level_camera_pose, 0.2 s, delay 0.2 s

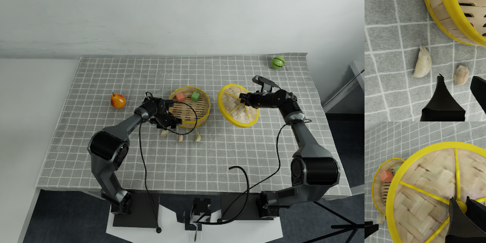R 263 755 503, -33 79 51, 91 42 -6, 15. L -69 867 431, 21 98 3, 97 -20 -13, 39. Camera 942, -1 88 47, 100 1 0
R566689376467579551591542494015 L483717358521598503597480487039

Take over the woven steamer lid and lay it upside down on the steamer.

R558682375452569554571567478000 L494711355545589493589456506040
